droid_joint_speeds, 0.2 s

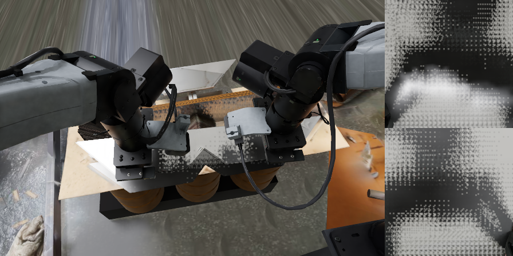R joints 43 89 61 -57 7 -44, 221 -136 90, 14 -4 -99, 99 -7 14, 91. L joints -40 91 62 -54 -5 55, 235 133 88, 15 0 -99, -99 7 -15, 92. Camera -16 59 532, 55 -7 -83, -16 -99 -2

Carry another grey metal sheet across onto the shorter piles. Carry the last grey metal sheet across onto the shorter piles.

[-0.29, 0.43, 0.91, -0.39, -0.03, -0.49, 0.49, 0.30, 0.23, 0.69, -0.42, 0.01, 0.14, 0.49]
